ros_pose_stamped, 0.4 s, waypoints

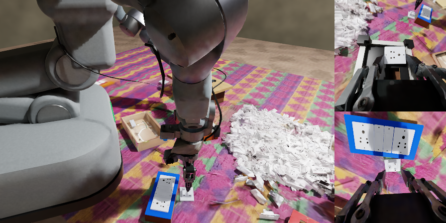R 235 -314 54, 0 0 -100, 34 94 0, 44. L 410 -4 67, -19 -69 -69, -98 10 17, 57. Camera -5 -793 663, 28 81 -51, 95 -32 0
right_pose: {position: {x: 0.2349, y: -0.3139, z: 0.0542}, orientation: {x: 0.175, y: 0.985, z: -0.002, w: 0.003}}
right_gripper: {position: 0.0441}
left_pose: {position: {x: 0.4102, y: -0.0039, z: 0.0672}, orientation: {x: 0.642, y: -0.659, z: 0.197, w: 0.338}}
left_gripper: {position: 0.0575}

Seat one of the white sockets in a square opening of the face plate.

right_pose: {position: {x: 0.2350, y: -0.3140, z: 0.0542}, orientation: {x: 0.174, y: 0.985, z: -0.001, w: 0.003}}
right_gripper: {position: 0.0449}
left_pose: {position: {x: 0.4141, y: -0.0053, z: 0.0655}, orientation: {x: 0.642, y: -0.661, z: 0.199, w: 0.333}}
left_gripper: {position: 0.0159}
